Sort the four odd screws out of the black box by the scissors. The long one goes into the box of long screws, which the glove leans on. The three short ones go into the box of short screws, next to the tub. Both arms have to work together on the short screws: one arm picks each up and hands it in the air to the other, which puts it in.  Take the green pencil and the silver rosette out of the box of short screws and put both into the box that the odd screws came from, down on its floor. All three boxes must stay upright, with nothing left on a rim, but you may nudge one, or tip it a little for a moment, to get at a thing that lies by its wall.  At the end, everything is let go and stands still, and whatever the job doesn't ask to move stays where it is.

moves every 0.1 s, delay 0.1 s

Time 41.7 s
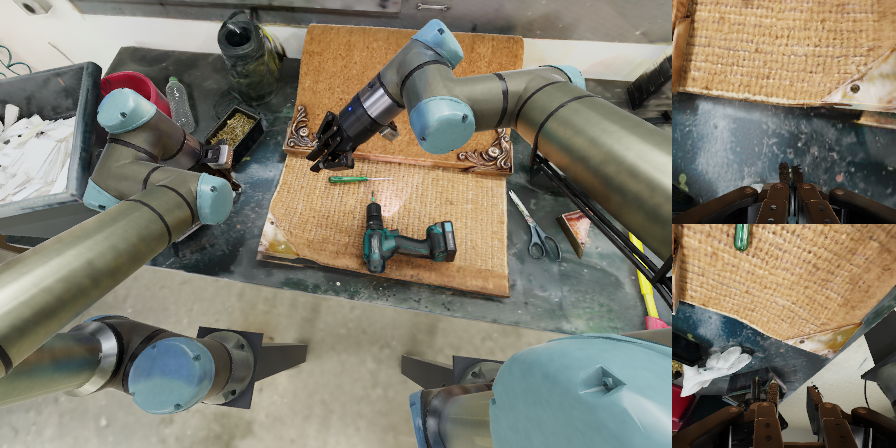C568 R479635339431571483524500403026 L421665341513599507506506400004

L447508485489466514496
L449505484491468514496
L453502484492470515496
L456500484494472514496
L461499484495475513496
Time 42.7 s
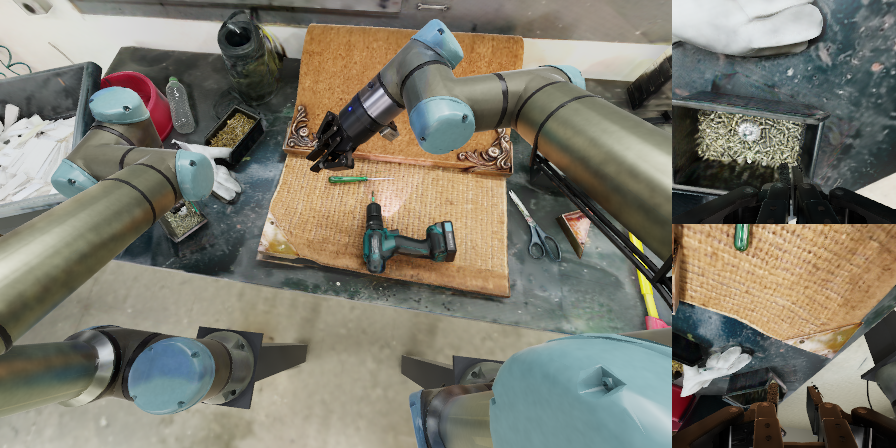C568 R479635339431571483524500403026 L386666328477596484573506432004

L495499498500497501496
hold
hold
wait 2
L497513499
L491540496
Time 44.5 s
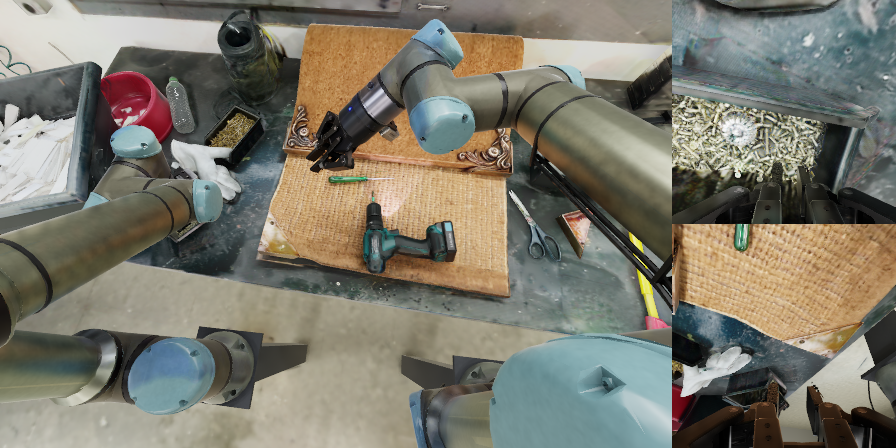C568 R479635339431571483524500403026 L380685324477596484575507434016

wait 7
L500497501
L501494501
L503485503
L506478504
L509467507
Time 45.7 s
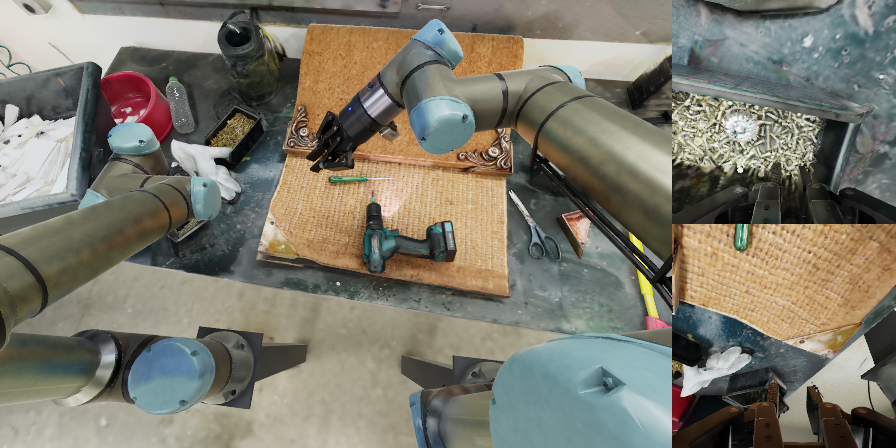C568 R479635339431571483524500403026 L381680325477596484575507434016

L511460507
L510462507
L509468506
L505483503
L503492502
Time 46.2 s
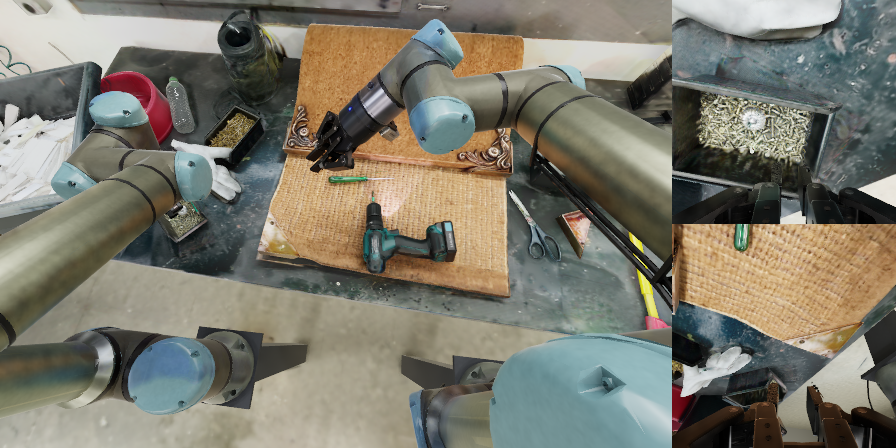C568 R479635339431571483524500403026 L385665328477596484575507434016

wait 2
R501501500
R503501503499502499500
R507502506497505498500
R511503510495507497500
R515504514494509496500
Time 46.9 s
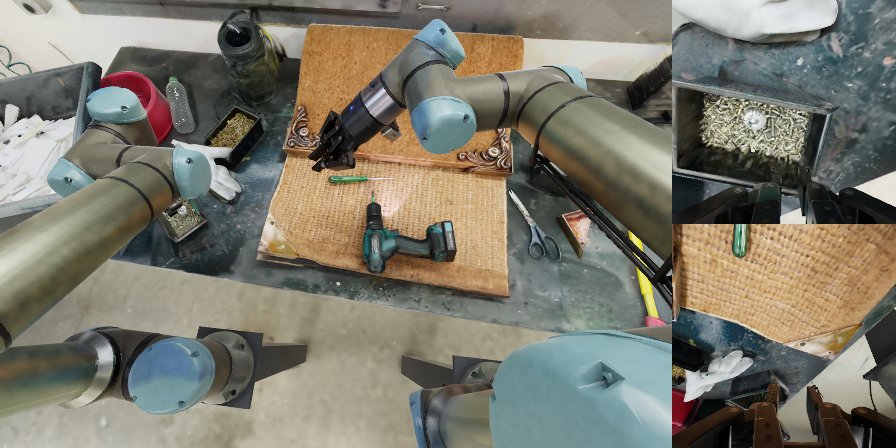C568 R481636341432571484519496402026 L385665328477596484575507434016

R519505517493511495500
R523506519492514494500
R527507521491516493500
R530507524489518493500
R534508526488520492500
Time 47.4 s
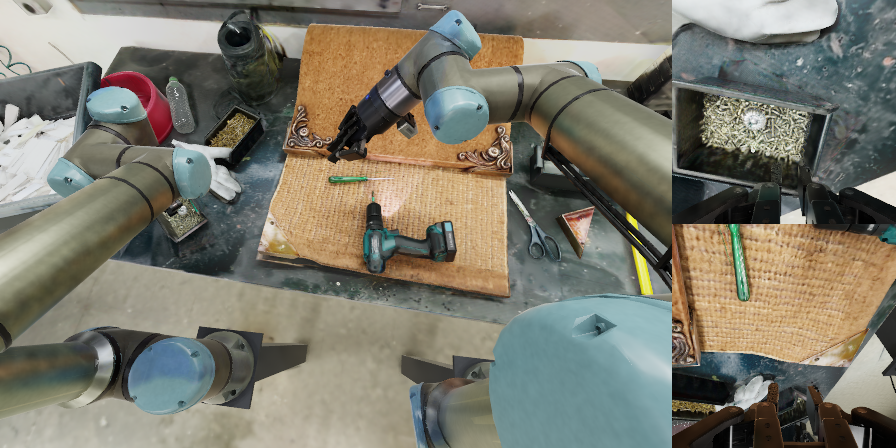C568 R491639349436576488496482402026 L385665328477596484575507434016

R538508527487522492500
R542509527487524491500
R545509528486526492500
R548510528486527492500
R551511528486529492500
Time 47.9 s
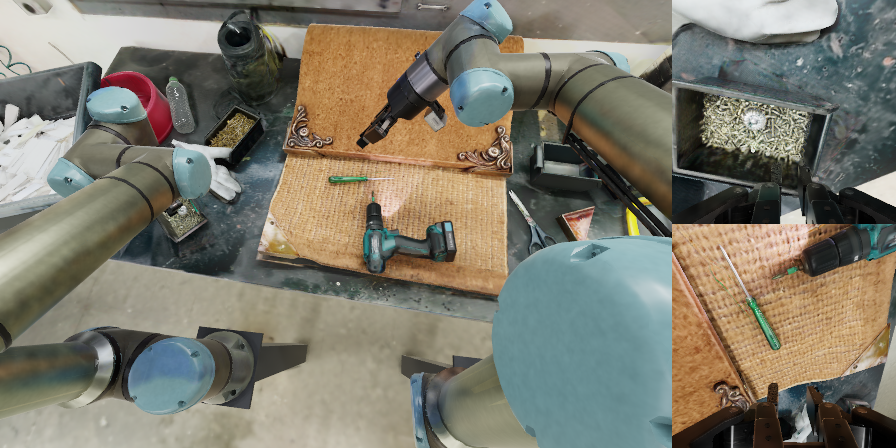C568 R510643361443582495457464417026 L385665328477596484575507434016

R555511527486530491500
R558510526485532491500
R560510525485533492500
R562510523485534492500
R565510521486535492500
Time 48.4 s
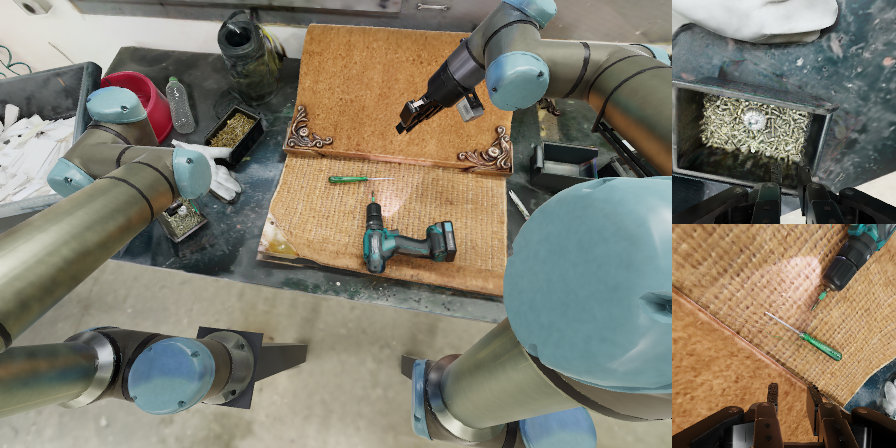C568 R537648372453588501420458458026 L385665328477596484575507434016

R567509519486536492500
R568509517487537493500
R569509515487537493500
R569509513488537493500
R570508510488537493500
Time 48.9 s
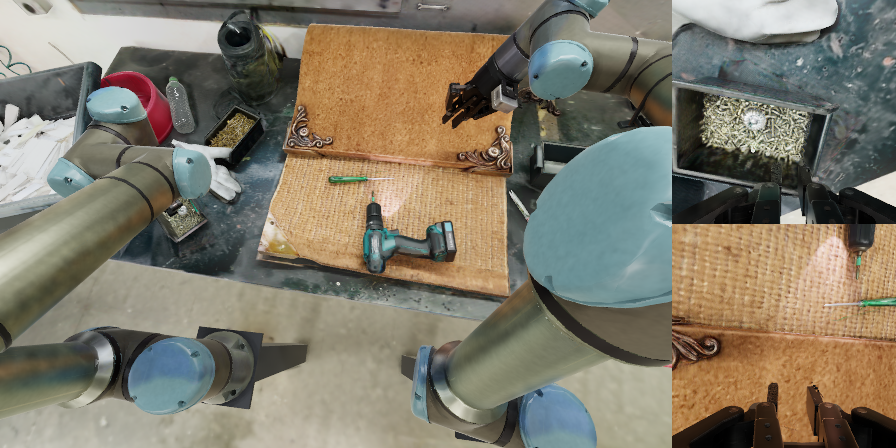C568 R568653380466594505408465519026 L385665328477596484575507434016

R569507507489537493500
R569507505490537493500
R568507502491536493500
R567506500492536494500
R565505498493534494500
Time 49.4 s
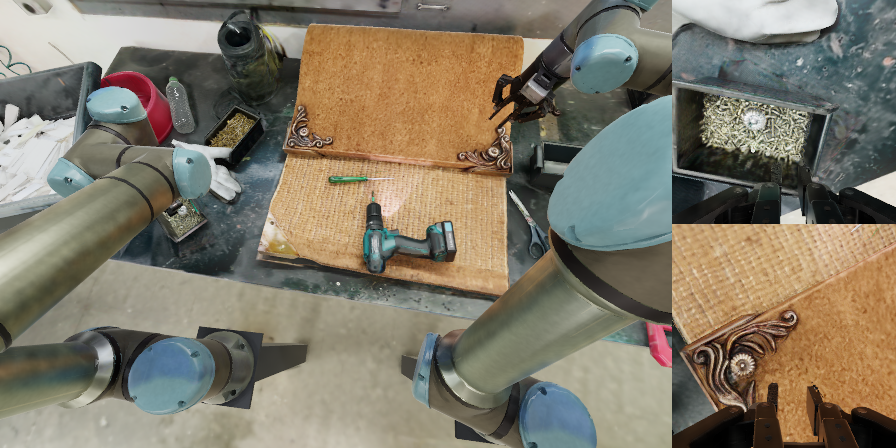C568 R599656381479598505432481571026 L385665328477596484575507434016

R562505496493534494500
R560504495494532494500
R557503493495531495500
R553503492496529495500
R549503491496527495500
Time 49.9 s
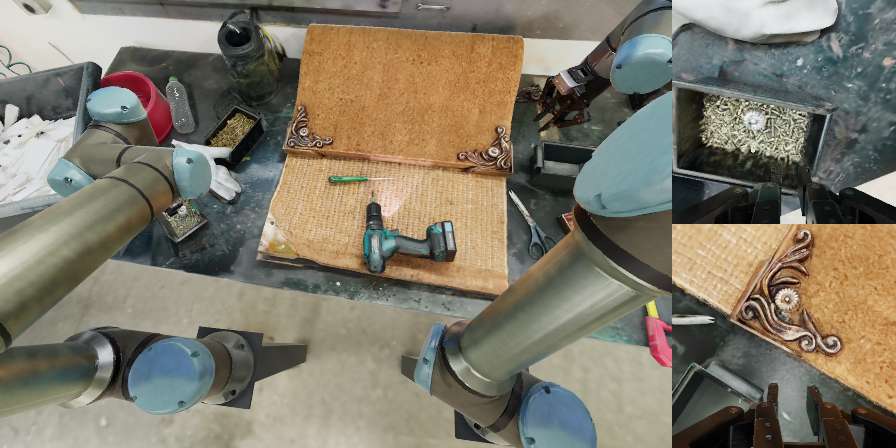C568 R625658378490599504475494596026 L385665328477596484575507434016

R545502491496525495500
R541502491497522496500
R537501492497520496500
R532501492498517497500
R527500493498515497500
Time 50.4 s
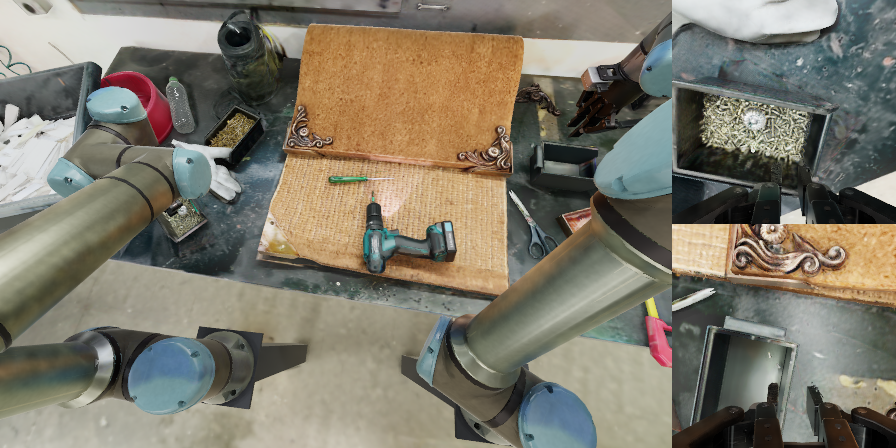C568 R643659374498600501509499600026 L385665328477596484575507434016

R521501494499512498500
R515500496499509498500
R509500498500505499500
R504499499
R502499501
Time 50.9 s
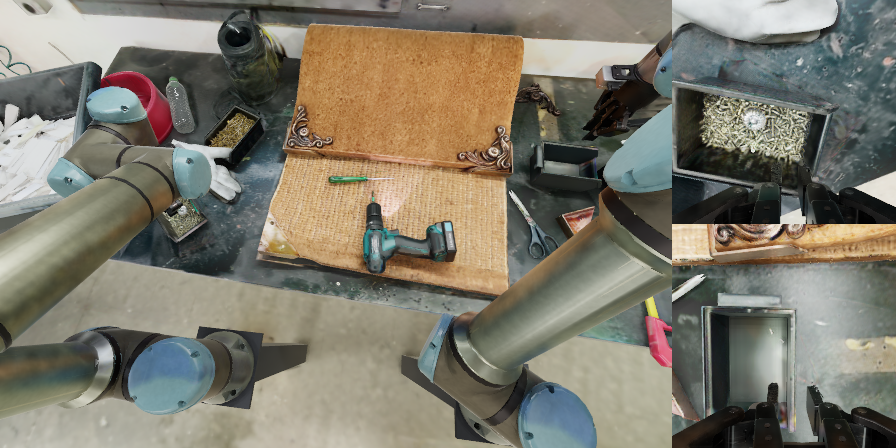C568 R650660372500600500521500598026 L385665328477596484575507434016

hold
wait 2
R501518501
R501552502
R500566501
R499544500
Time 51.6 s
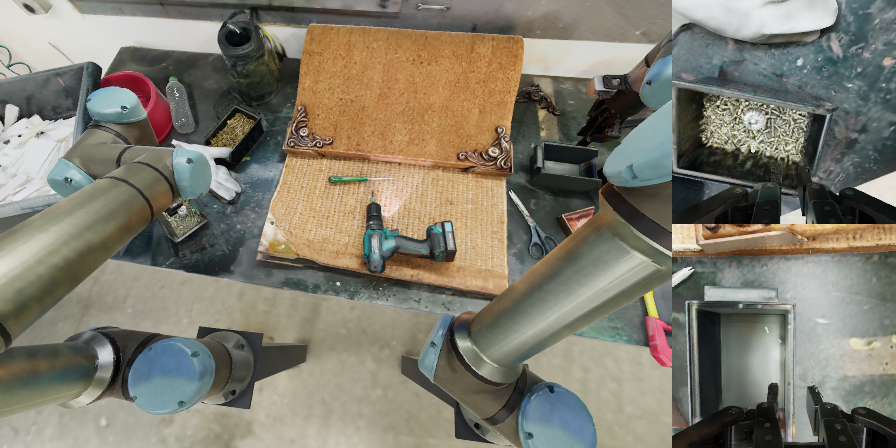C568 R650674373500600500521500598026 L385665328477596484575507434016

R499513500
hold
hold
hold
R499500500500500500474
R499500500500500500474
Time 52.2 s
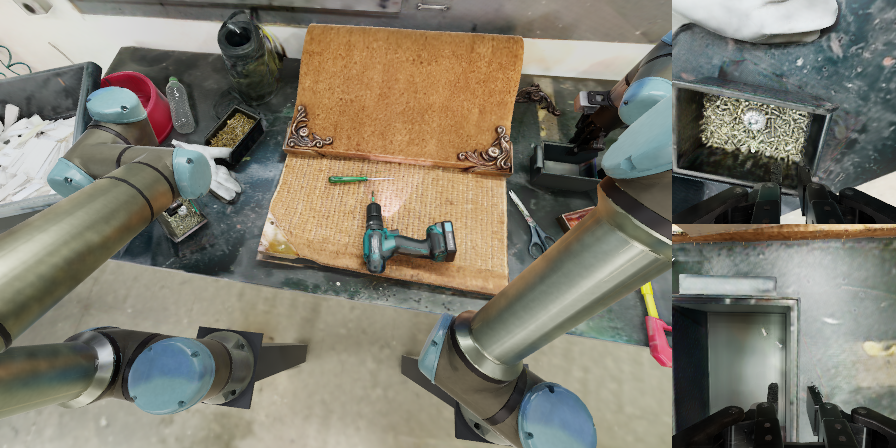C568 R650677373500600500522500598024 L385665328477596484575507434016

R499500500500500500476
R500500500500500500493
R500500500500500500493
R500500500500500500493
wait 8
R499495499503500503493
R499490497507500507493
R502485495511500511493
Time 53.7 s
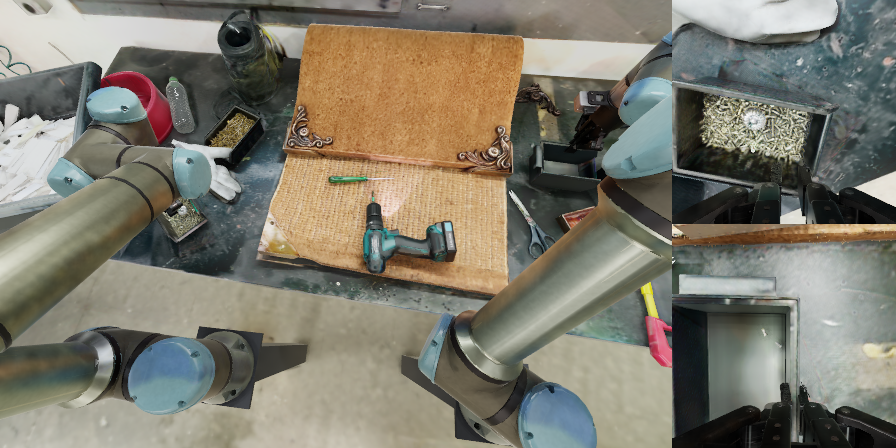C568 R649676372496600503521498598007 L385665328477596484575507434016

R505484494512500512493
R508484492513500513493
R509483490514500514493
R506491495507500506493
R501499500499500498493
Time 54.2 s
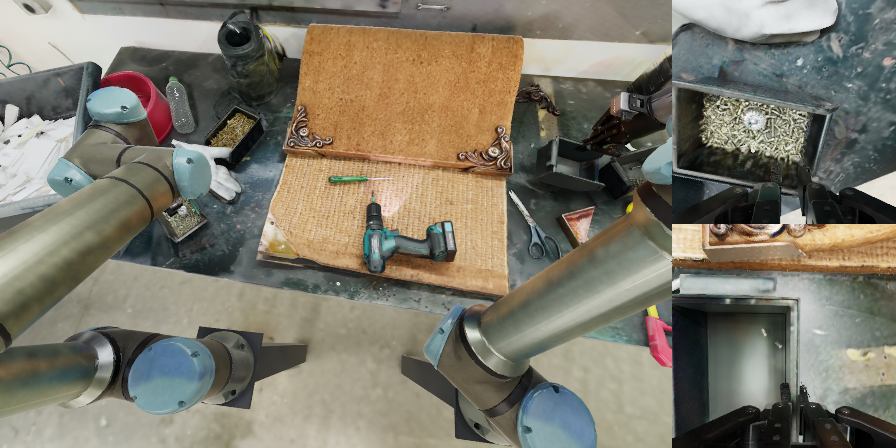C568 R652669369477595522523483596007 L385665328477596484575507434016

R497506504493500493493
R497506504494500494493
R497505504495500495493
R497505504496500495493
R499505503496500496493
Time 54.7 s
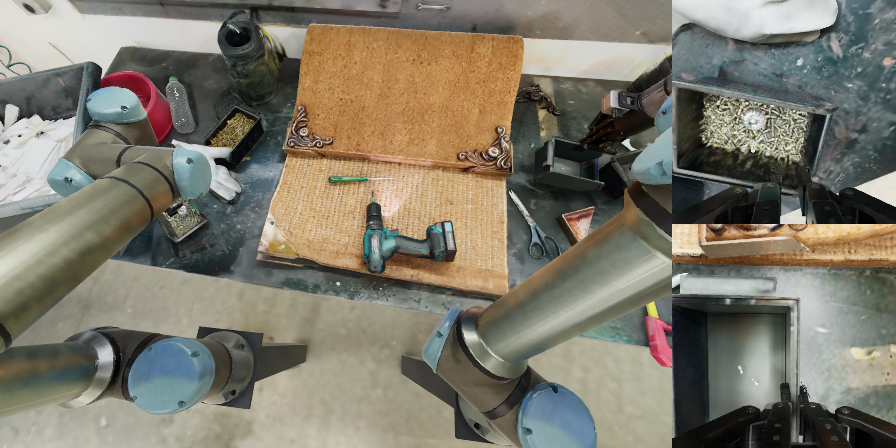C568 R650672371486598513522490597007 L385665328477596484575507434016

R499505503496500496493
R500504502496500496493
R499504502497500496493
R500503502497500497493
R500503502498500497493
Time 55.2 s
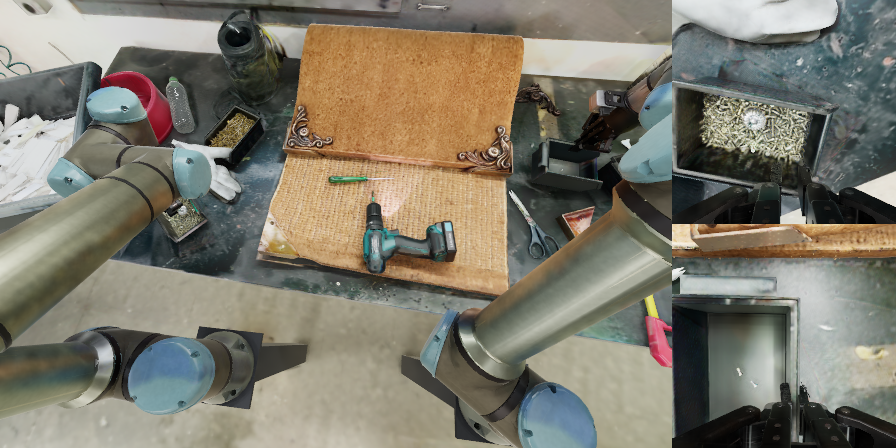C568 R650674372492599508522494597007 L385665328477596484575507434016

R500503501497500498493
R500503501498500498493
R500503501498500498493
R500503501498500498493
R500503501
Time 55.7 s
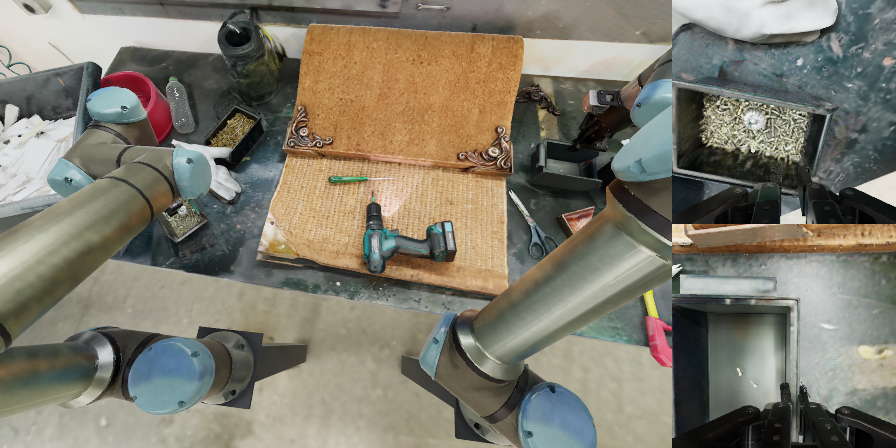C568 R649675372495600505521496598007 L385665328477596484575507434016

R500503501498500498493
R500502501498500498493
R500502502498500497493
R500502501
R500503501498500498493
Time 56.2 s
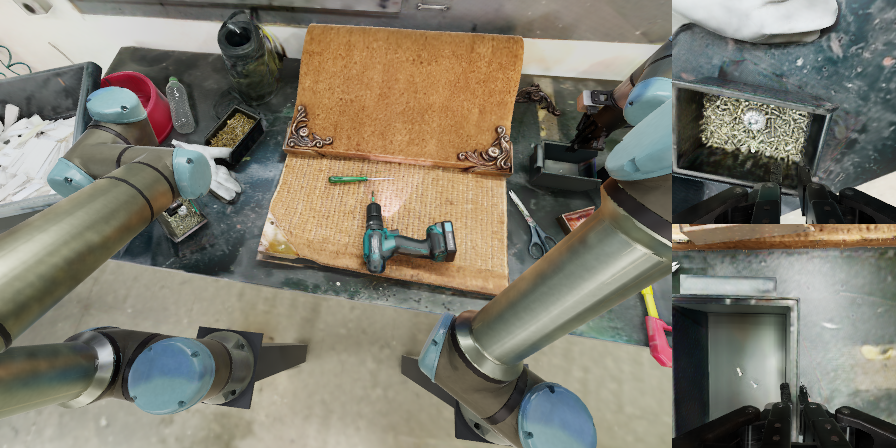C568 R649676373498600502521498598007 L385665328477596484575507434016

R501504500498500498493
R500503501
hold
hold
hold
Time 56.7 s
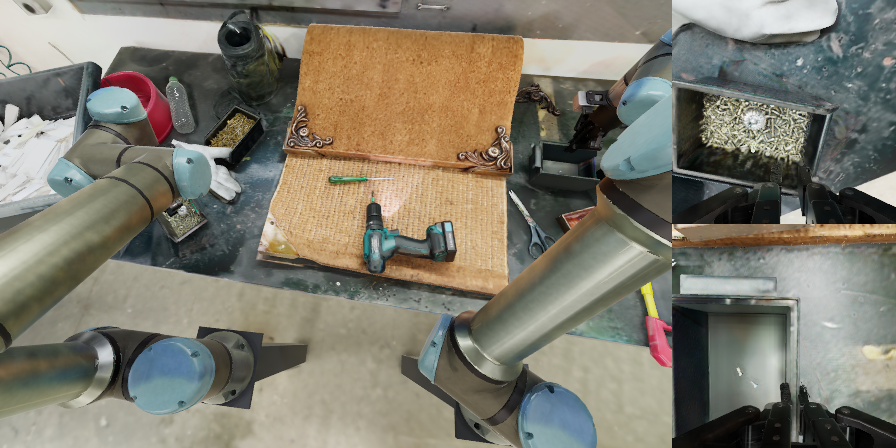C568 R649677373500600500521500598007 L385665328477596484575507434016

hold
R501500500499500500514
R501500500499500500512
R500500500500500500512
hold
hold
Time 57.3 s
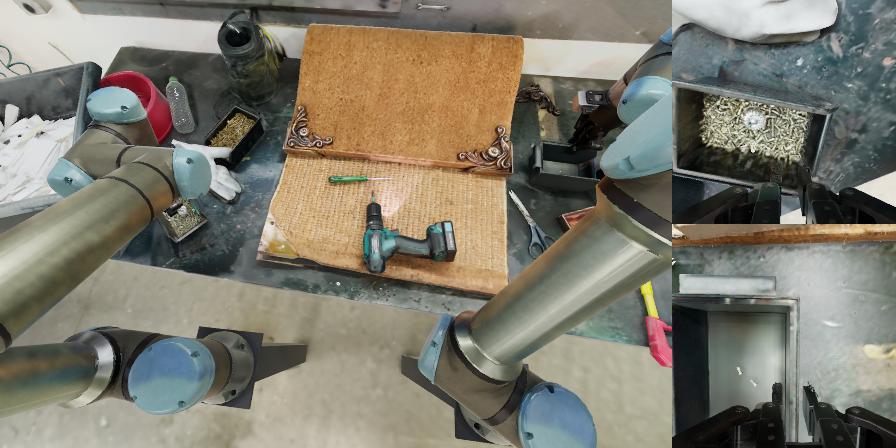C568 R649677373500600500521500598019 L385665328477596484575507434016

R501498500
R501498500
hold
hold
hold
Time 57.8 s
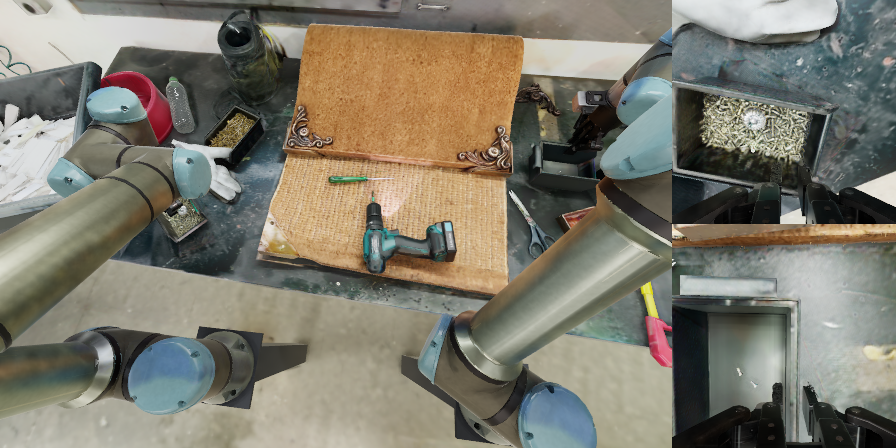C568 R649677373500600500521500598019 L385665328477596484575507434016

hold
R500493500
R500487500
R500470500500500500495
R500459500500500500495
R500467500500500500495
R500486500
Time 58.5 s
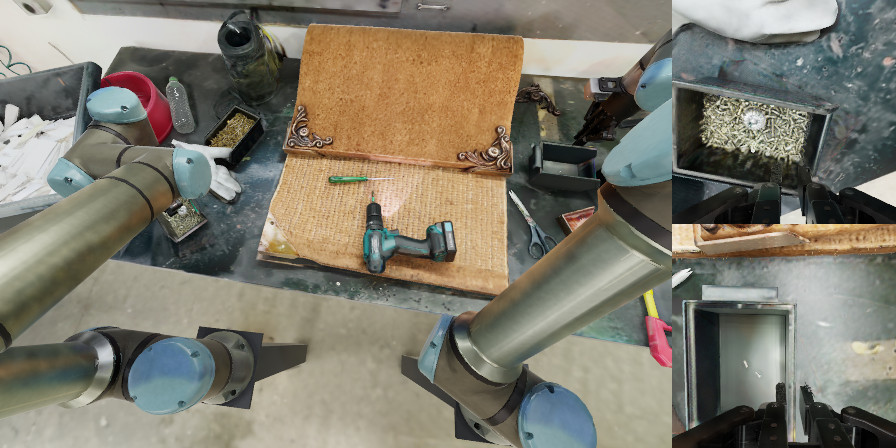C568 R649664373500600500521500598014 L385665328477596484575507434016

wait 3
R500501500500499500500
R500501499500496500500
R500500498501491499500
R500500497501486499500
R501498496502482499500
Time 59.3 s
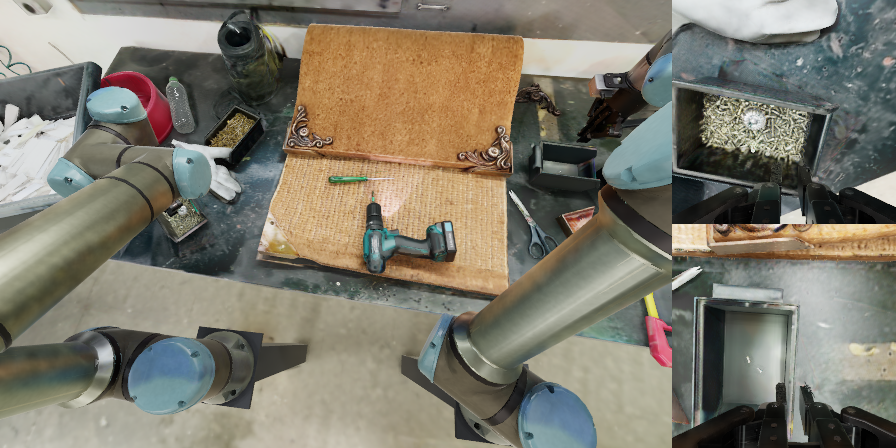C568 R649664372500600501512499599014 L385665328477596484575507434016

R501497495501478499500
R501496494502475498500
R500496494502473497500
R501496493502472497500
R500497493502471497500
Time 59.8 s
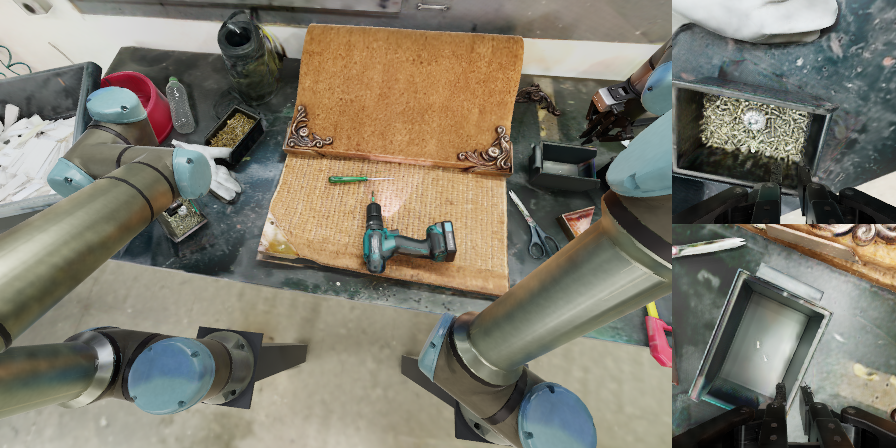C568 R649663370502600504473497596014 L385665328477596484575507434016

R501496492502471497500
R500497493502471497500
R500496493501472496500
R500497494501474496500
R500497493500476496500
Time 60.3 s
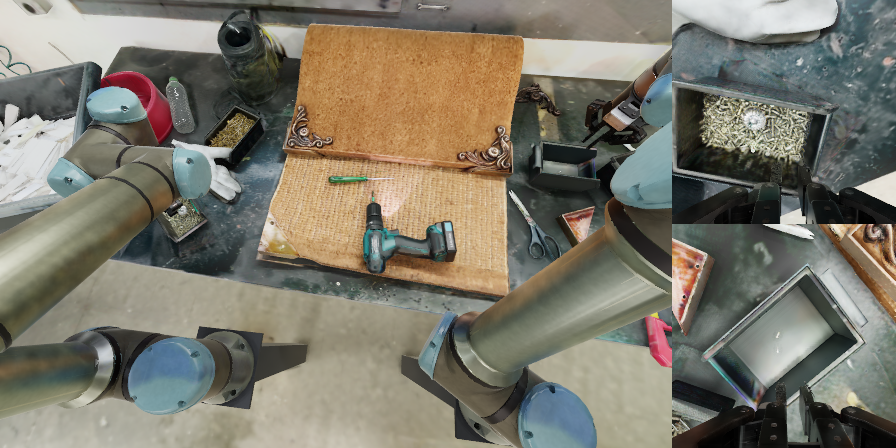C568 R650662367505600508433497574014 L385665328477596484575507434016

R500497494500479497500
R500498495500483497500
R500498497501488498500
R500499498501492499500
R500499499500496500500
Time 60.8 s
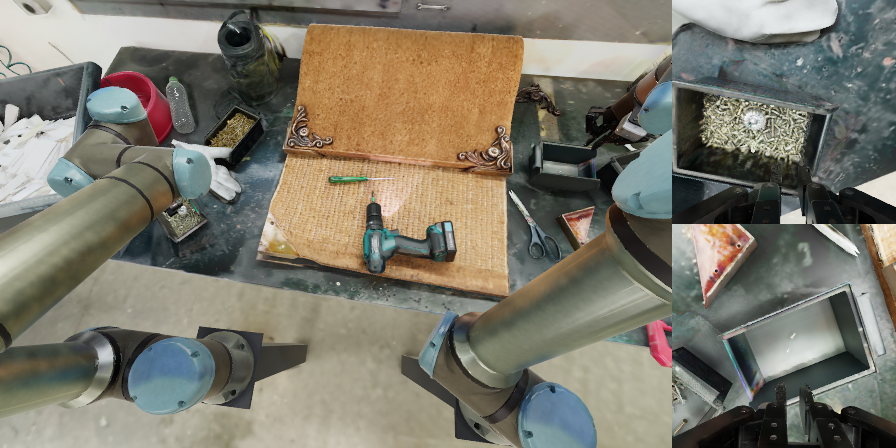C568 R650661365506599510417500555014 L385665328477596484575507434016

hold
hold
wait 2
L501501500
L505501502500503498500
L511502505501507496500
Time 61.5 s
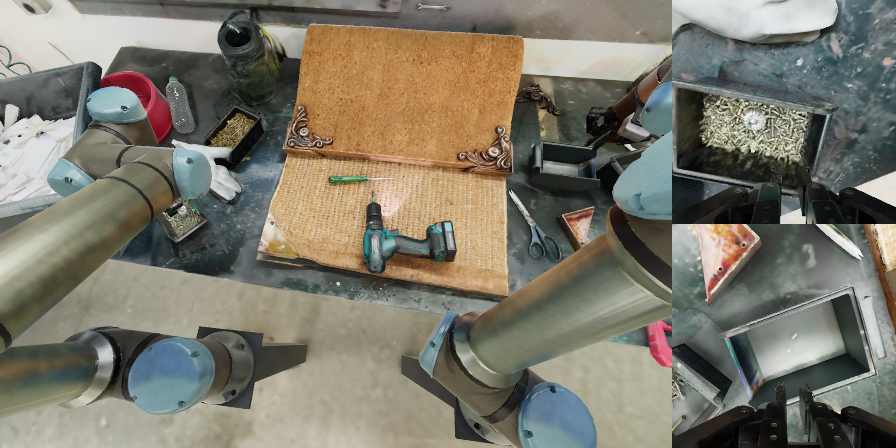C568 R650661365506599510416500555014 L385665328477596484574507433016

L518502507501512493500
L524502509502515491500
L529501512503519489500
L534501514504522487500
L539500515505525486500
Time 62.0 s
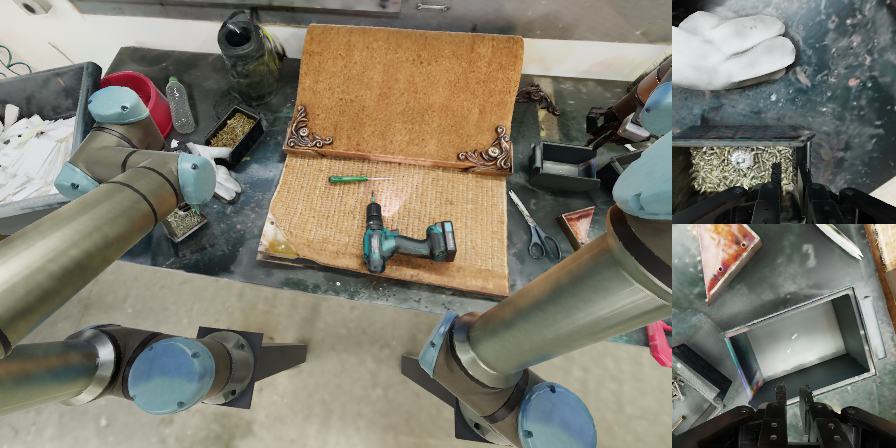C568 R650661365506599510416500555014 L396666333488599492556500417016

L543498515506528485500
L546495514508530485500
L549492514510532485500
L551490513512534485500
L553487512513536486500
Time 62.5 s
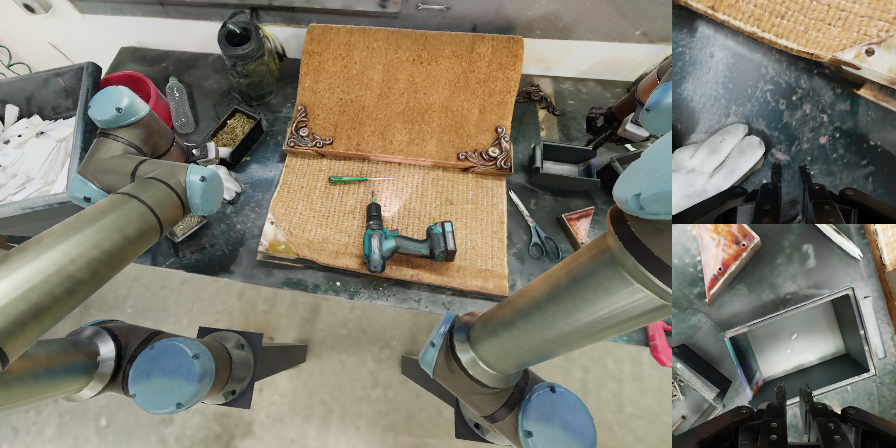C568 R650661365506599510416500555014 L418664339512599505511503401016

L553484509515537486500
L553481507516537487500
L552479504518536487500
L551477502518535488500
L548476499519534489500
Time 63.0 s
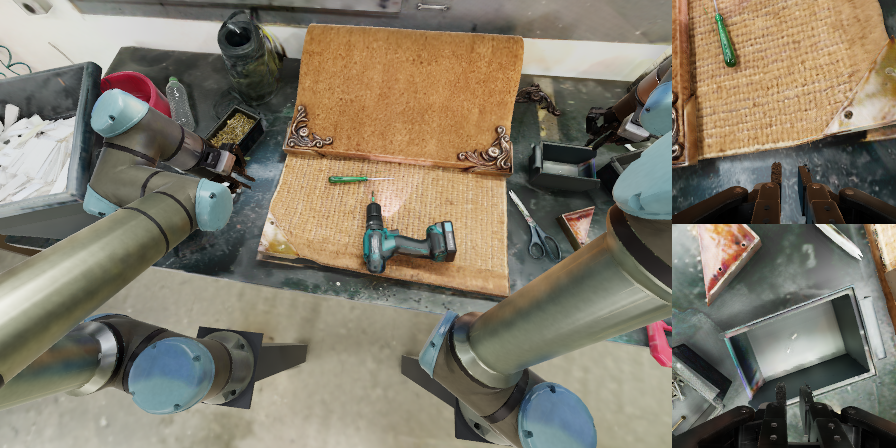C568 R650661365506599510416500555014 L442656342538591515459531414016

L545475497520533490500
L541475494520531490500
L537476492519528491500
L533477491518525492500
L529479491517522493500
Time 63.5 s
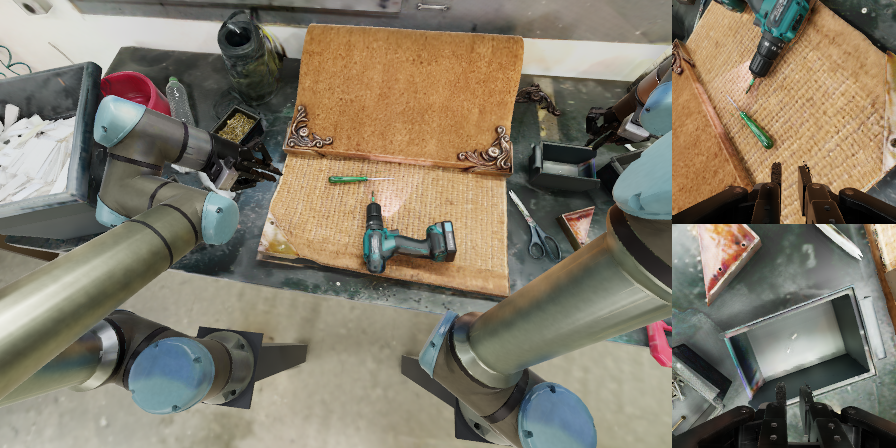C568 R650661365506599510416500555014 L460645340559579518434560455016

L524481491515519494500
L518485492512515496500
L513489494509511497500
L508493496506507498500
L503497498503503499500
